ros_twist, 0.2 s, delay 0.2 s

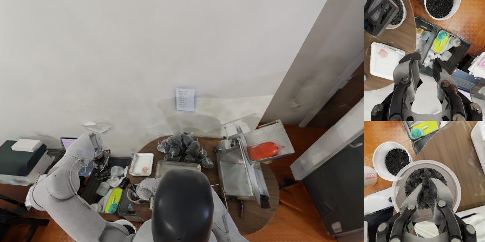R 324 317 108, 19 53 -83, 94 -34 1, 8. L 349 460 297, -24 -12 -96, -46 89 0, 18. Camera -42 -8 1214, 69 4 -72, 8 -100 2

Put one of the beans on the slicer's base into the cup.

right_twist: {linear: {x: 0.000, y: 0.000, z: 0.004}, angular: {x: -0.01, y: -0.02, z: 0.00}}
right_gripper: {position: 0.019}
left_twist: {linear: {x: 0.000, y: 0.000, z: 0.000}, angular: {x: 0.00, y: 0.00, z: 0.00}}
left_gripper: {position: 0.019}
